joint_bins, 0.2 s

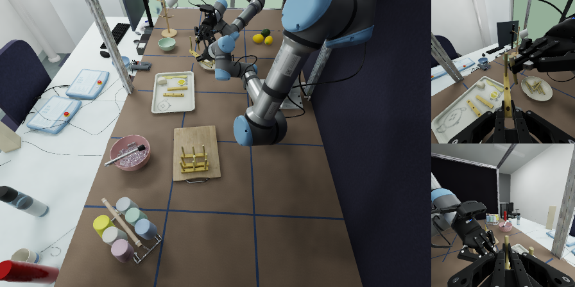R joints 39 -65 92 0 99 24, 513 -76 321, 41 88 -25, 90 -43 -1, 9. L joints -29 -127 -98 -134 -89 -26, 495 -24 245, 47 -60 -64, -79 -62 0, 18. Camera 357 1109 1015, 3 -57 -82, -100 -4 -1

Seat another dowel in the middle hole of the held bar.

128 130 125 127 128 128 0 128 128 128 128 128 128 1
